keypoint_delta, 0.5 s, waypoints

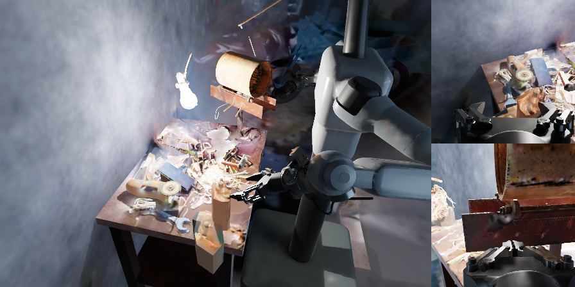R 278 679 1386, -78 24 -57, -59 0 81, 4. L 70 567 598, -66 58 48, 60 1 80, 89. Camera 925, 0 57 82, 100 0 0

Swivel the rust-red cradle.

R489502476492499509498499502 L471463548516516495492483519
